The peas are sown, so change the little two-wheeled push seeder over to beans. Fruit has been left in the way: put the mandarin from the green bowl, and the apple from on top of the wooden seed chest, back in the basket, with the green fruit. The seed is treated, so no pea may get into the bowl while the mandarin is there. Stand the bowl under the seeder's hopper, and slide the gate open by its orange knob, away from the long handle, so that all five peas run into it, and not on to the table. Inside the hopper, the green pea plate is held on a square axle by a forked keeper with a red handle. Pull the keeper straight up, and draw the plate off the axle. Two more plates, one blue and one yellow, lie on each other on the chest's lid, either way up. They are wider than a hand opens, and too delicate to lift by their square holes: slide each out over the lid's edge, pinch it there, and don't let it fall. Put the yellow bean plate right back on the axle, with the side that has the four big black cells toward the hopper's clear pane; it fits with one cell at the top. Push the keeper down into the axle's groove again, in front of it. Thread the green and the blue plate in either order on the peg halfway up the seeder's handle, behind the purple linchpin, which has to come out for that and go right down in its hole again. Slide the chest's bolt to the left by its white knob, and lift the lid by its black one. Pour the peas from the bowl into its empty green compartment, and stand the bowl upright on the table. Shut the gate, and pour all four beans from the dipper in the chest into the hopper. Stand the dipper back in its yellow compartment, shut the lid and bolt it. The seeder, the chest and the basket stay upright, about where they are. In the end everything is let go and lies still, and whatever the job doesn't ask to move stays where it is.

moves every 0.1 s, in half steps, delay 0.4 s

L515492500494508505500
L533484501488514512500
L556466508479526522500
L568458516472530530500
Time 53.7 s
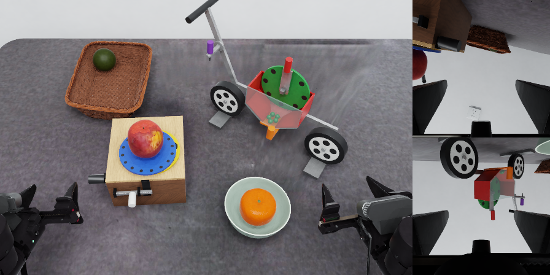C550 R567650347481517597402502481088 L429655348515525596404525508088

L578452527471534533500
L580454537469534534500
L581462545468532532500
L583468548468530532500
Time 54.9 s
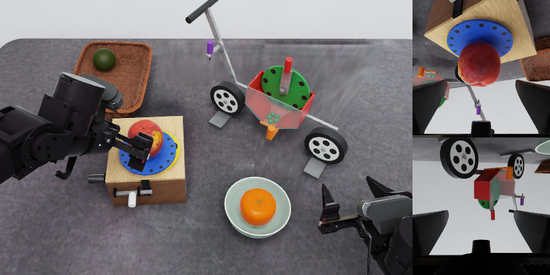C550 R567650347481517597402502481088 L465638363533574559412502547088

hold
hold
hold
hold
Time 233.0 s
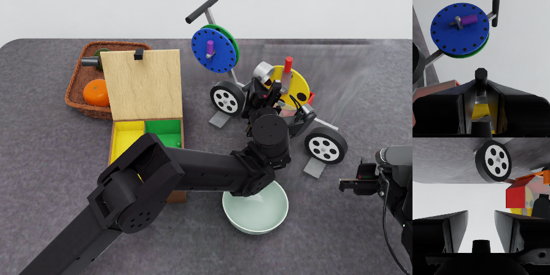C550 R579644355501541591400501500035 L525637404486493599517402495012

L459498466477488458490
L441482447484480455490
L425480435486474449490
L408490436486468445490
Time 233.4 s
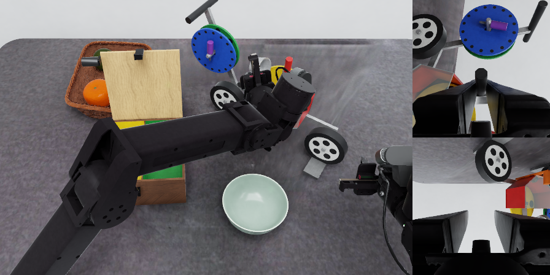C550 R579644355501541591400501500035 L522636404488528595477406524012

L401502439485466443490
L394516449485464443490
L392522454486462445490
L395528461488462444490
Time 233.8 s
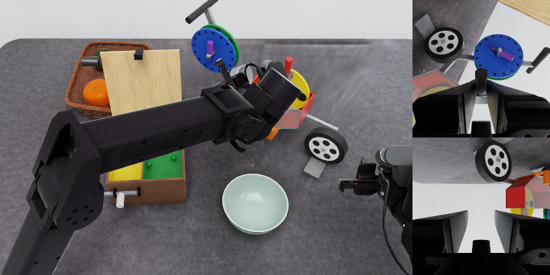C550 R579644355501541591400501500035 L511635394488544589449420532012

L397532465488464444490
L397536476486464445490
L400536481487462447490
L407540487486462449490
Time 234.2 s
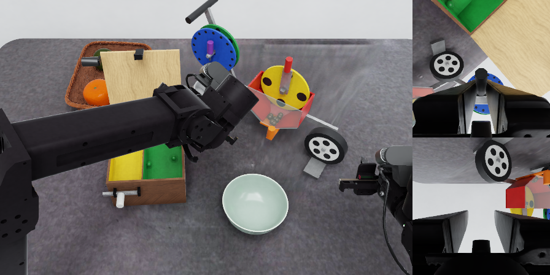C550 R579644355501541591400501500035 L491639383486558580420445526012

L413542493486464454490
L435536501490472463490
L450532507491476471490
L475532509499486483490
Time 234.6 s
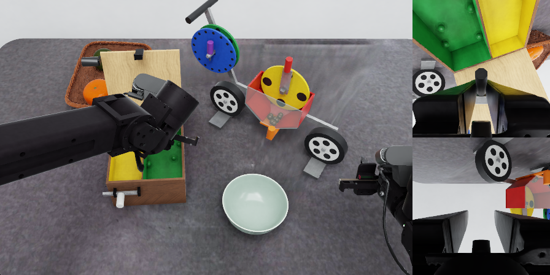C550 R579644355501541591400501500035 L471648377490571569403477510012

L488534508503492492490
L496536506
L495534509
L495526509504496500490
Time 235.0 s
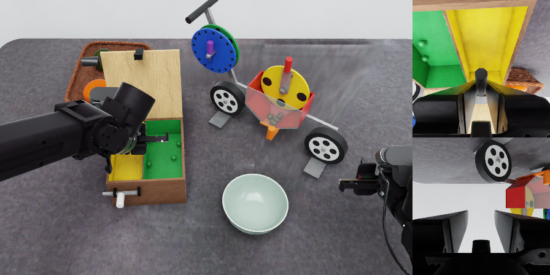C550 R579644355501541591400501500035 L459657376495579561400498495012

L495518509
L497504508506498499514
L493500503504498500513
L492498501503498501510
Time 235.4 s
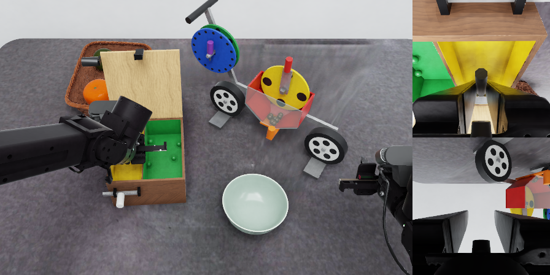C550 R579644355501541591400501500035 L459666376496580560400500493012

L493494503
L495494502
L495494502
L495494502
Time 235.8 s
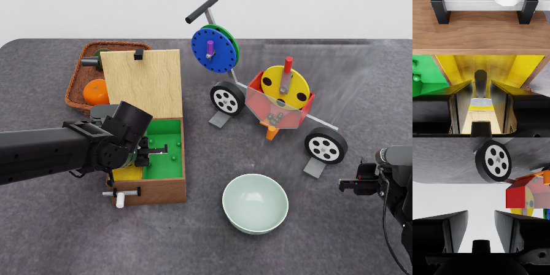C550 R579644355501541591400501500035 L459668377497579561400501493023

L495496502
L496498502
hold
hold
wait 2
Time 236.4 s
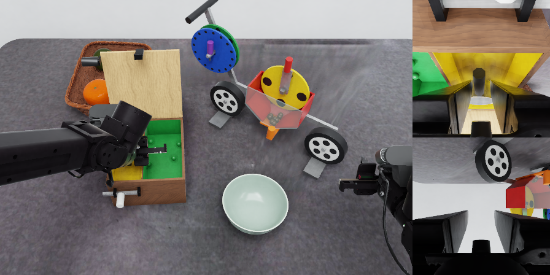C550 R579644355501541591400501500035 L458668377496579562400501492023

L501482487
L501466473
L501456467499504503500
L497456469495510504500
L487452490498526514520
L480450509502542523520
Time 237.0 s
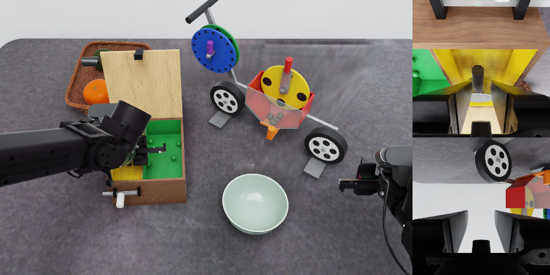C550 R579644355501541591400501500035 L458665376496578562400501492023

L470440526507556536512
L468430536511564543500
L467424543514568551500
L468426545515570553500
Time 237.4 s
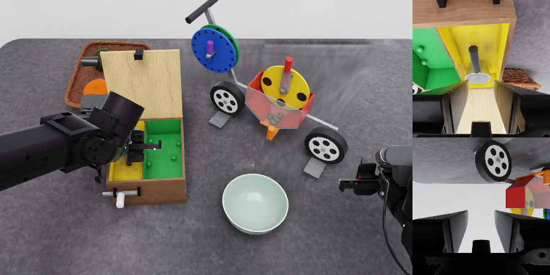C550 R579644355501541591400501500035 L457655373498577563400496501036

L468428545514570555500
L469428544514570555500
L475432542514572555500
L479438540512574556500
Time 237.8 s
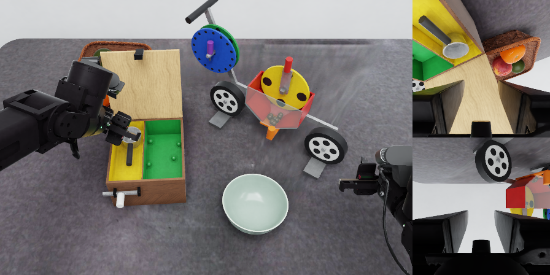C550 R579644355501541591400501500035 L449642381502572570411469534043

L489450534509572551500
L496460526509568544500
L504478514503554531500
L509488505501542522500
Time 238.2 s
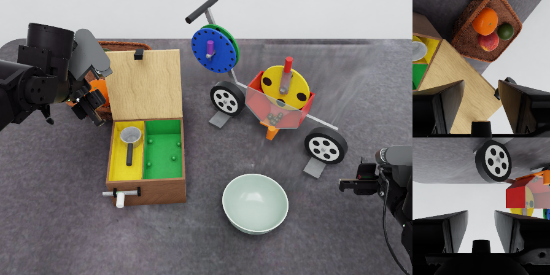C550 R579644355501541591400501500035 L441627390507566575447439559043

L511498500498526510500
L510502498496514502500
L510504498497508497500
L510504498498506496500
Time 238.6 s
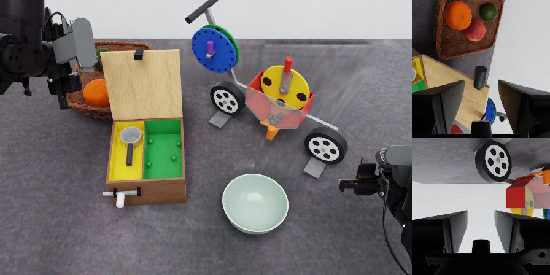C550 R579644355501541591400501500035 L438619396516565574487427567043

L510504498
L510504498
L508500499
L504500500
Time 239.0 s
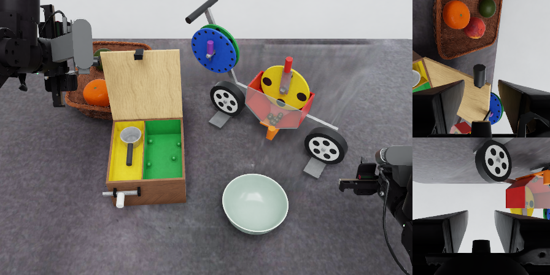C550 R579644355501541591400501500035 L438619396519566573494427568043

hold
hold
hold
hold
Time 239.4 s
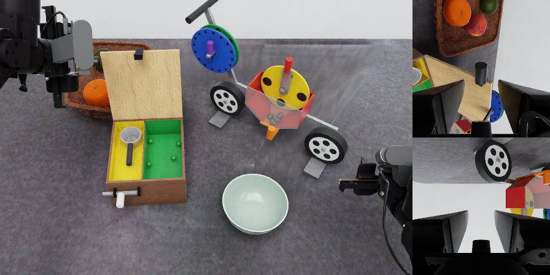C550 R579644355501541591400501500035 L439619395521566572495427568043

L503510512
L507518521
L510524526
L510522526
L507522525
L506520524
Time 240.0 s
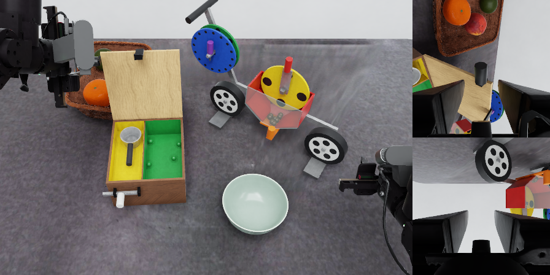C550 R579644355501541591400501500035 L440620397522566572495427568043

L502510514500496500492
L498504505500496500492
L496498502500498500484
L498498501500498500484
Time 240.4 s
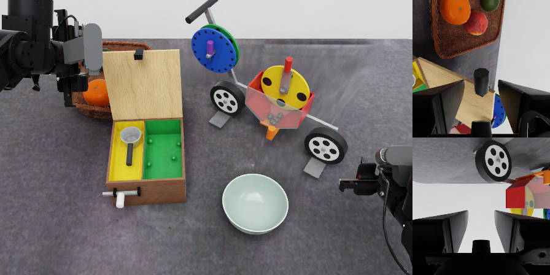C550 R579644355501541591400501500035 L442625401522566572496427568043

L498500501500498500484
L497502499500498500485
L498502501500498500487
L497502499500498500488
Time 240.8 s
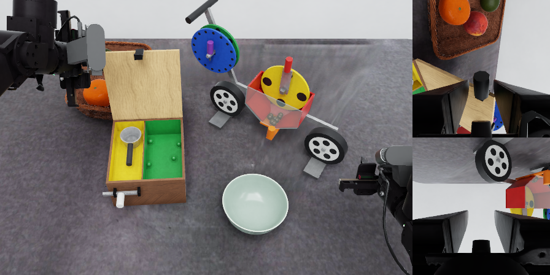C550 R579644355501541591400501500035 L442626403522566572495427568028

L497502499498498501492
L497502499498498501492
L500500471496498500492
L502500446
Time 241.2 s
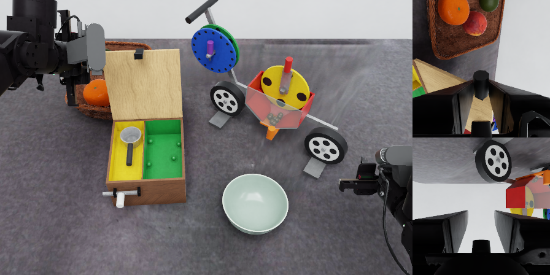C550 R579644355501541591400501500035 L442625403522566572495427568019

L504508420491500500490
L504516406488500499490
L505530404487500499490
L503540404487498501490
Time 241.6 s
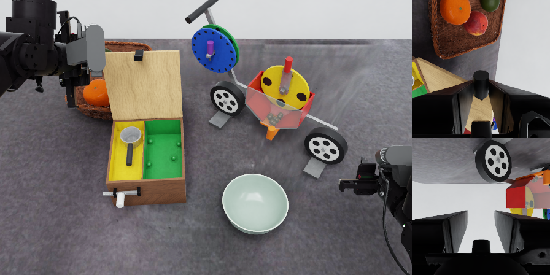C550 R579644355501541591400501500035 L442625400522566572495427568019

L505554412489498500490
L505562417489500500490
L503572429489500500490
L503578437489500500490
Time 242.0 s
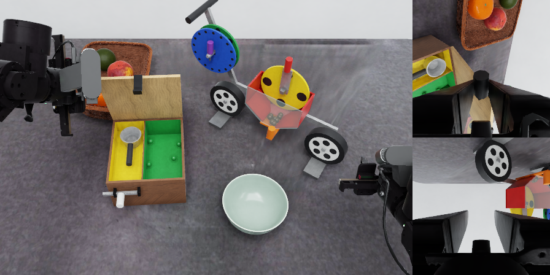C550 R579644355501541591400501500035 L443628383522569568494431572019

L501582453491498500490
L500582465496498500490
L499570483500500500490
L499558492503500501490
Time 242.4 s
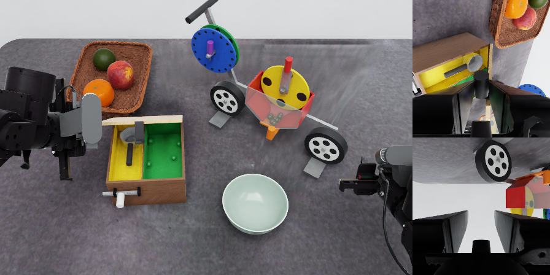C550 R579644355501541591400501500035 L444640366523575562494437577019

L499544498501500502490
L498534501
L497528503501498502490
L497528503500500500490
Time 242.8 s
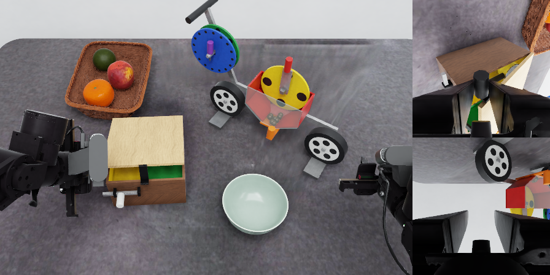C550 R579644355501541591400501500035 L445657358523579557494442582019

L497514503500500500526
L499502503503500501526
L501500502501500502519
L503496503
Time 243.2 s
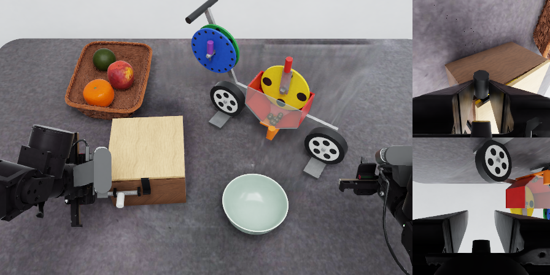C550 R579644355501541591400501500035 L445665358523579556494444582019

L503496503
L503496501
L503496501
L503496501
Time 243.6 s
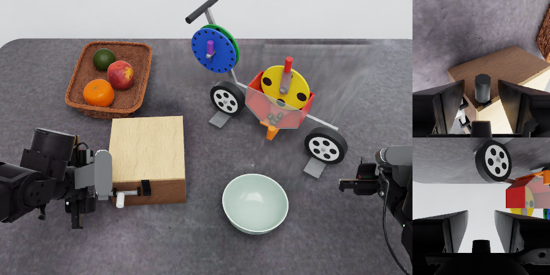C550 R579644355501541591400501500035 L444667358521580556493444582043

hold
hold
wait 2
L496482486
L490466474
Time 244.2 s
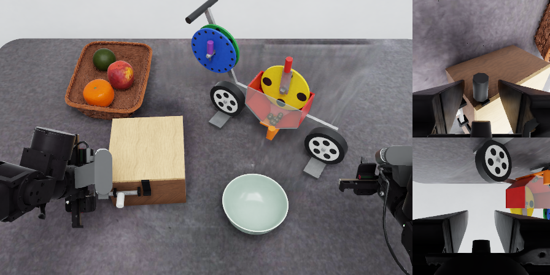C550 R579644355501541591400501500035 L444666358522580557493443582043

L490462467498492496500
L491470465496484491500
L499486472493456479500
L506498480492434468500
L506504484492418458500
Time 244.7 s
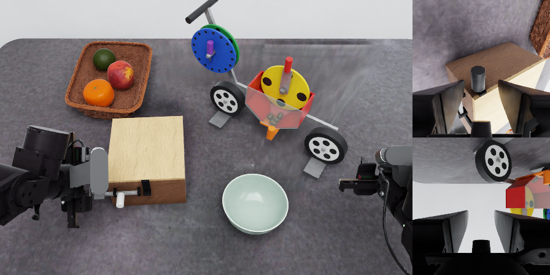C550 R579644355501541591400501500035 L444661356522578558493442581043

L502502486494410452500
L504500485496408447500
L506502484496406447500
L513506481496410447500
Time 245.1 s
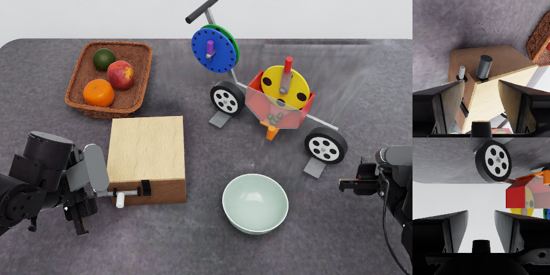C550 R579644355501541591400501500035 L445658351518577561465447577043

L518508481497414449500
L527514481499422454500
L534516483500426461500
L529514487501442473500
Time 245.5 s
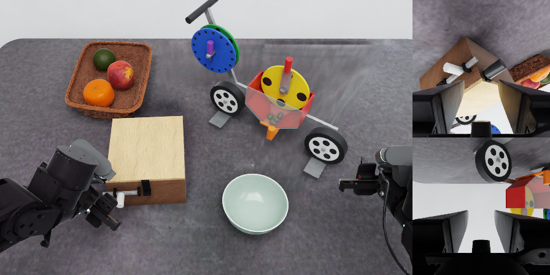C550 R579644355501541591400501500035 L449659347509576565417470547043

L520510491503456481500
L504502498505474491500
L493498503504486498500
L490494507505494502500
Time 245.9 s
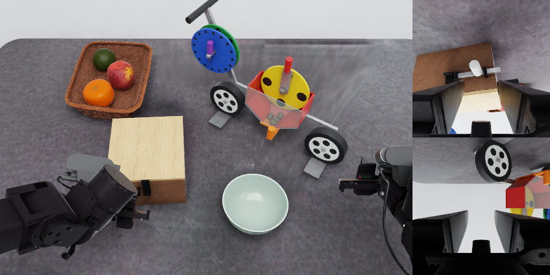C550 R579644355501541591400501500035 L456662342501577563400495508043

L490496507504496505500
L492496506504496505500
L491496504504496505500
L493496503
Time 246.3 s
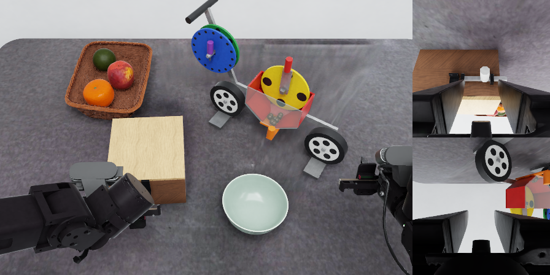C550 R579644355501541591400501500035 L459664341498578563400502494043

L495498502
hold
hold
hold
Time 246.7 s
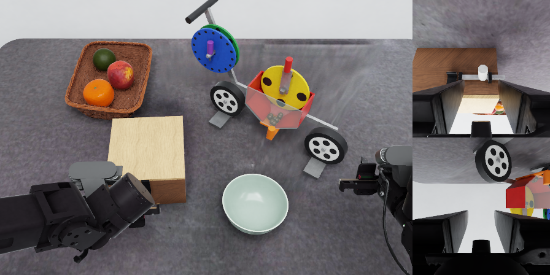C550 R579644355501541591400501500035 L458663342496577564400501493043

L498512510
L498524521
L502528523
L506526524
L507526521
